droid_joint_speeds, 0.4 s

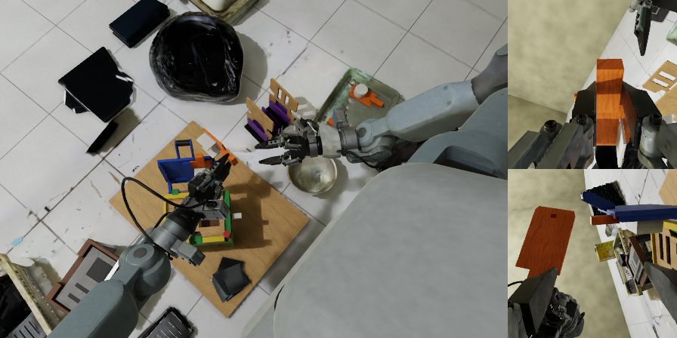R joints -92 7 -4 110 138 -9 -46, 321 -194 368, 66 74 -13, -21 1 -98, 78. L joints -13 -41 91 -112 8 -15 -23, 348 -111 451, 17 -98 -10, -45 1 -89, 20. Camera 123 51 1200, 21 -23 -95, -75 -67 0

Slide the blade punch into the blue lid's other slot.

[-0.27, 0.24, -0.22, 0.49, -0.13, 1.19, 0.47, 0.23, -0.04, 0.22, -0.23, -0.30, -0.79, 0.23, 0.26, 1.00]
